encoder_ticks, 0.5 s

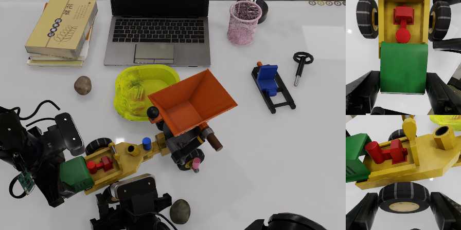R joints 63 114 -46 43 -44 0, 279 70 34, 72 49 -49, 42 -87 -27, 64. L joints -15 97 -64 -12 57 54, 297 175 89, 10 -22 -97, -90 -43 0, 54. Camera 6 -37 726, 56 -1 -83, -1 -100 0
2762,3342,1519,2535,1546,2052,64,1875,3151,1324,1914,2691,2657,54

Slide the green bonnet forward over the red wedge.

2762,3343,1519,2535,1546,2052,56,1854,3170,1305,1922,2689,2634,13
